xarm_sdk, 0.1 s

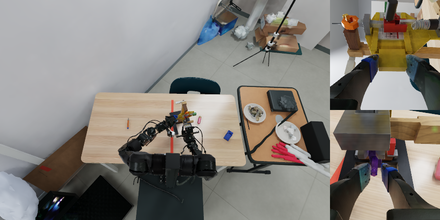R 356 -94 80, 90 23 -36, 26 -97 2, 13. L 353 -29 225, 57 -82 0, -3 -2 -100, 34. Camera -160 24 1328, 46 2 -89, 4 -100 0
right.set_servo_cartesian([355.8, -94.2, 80.0, 176.1, -68.9, 18.4])
right.set_gripper_position(118)
left.set_servo_cartesian([352.6, -28.9, 225.2, -90.0, -1.9, -145.1])
left.set_gripper_position(309)

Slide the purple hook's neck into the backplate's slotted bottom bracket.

right.set_servo_cartesian([355.0, -94.5, 78.3, 175.0, -68.2, 19.5])
right.set_gripper_position(0)
left.set_servo_cartesian([350.2, -30.1, 223.9, -90.5, -2.0, -145.2])
left.set_gripper_position(3)
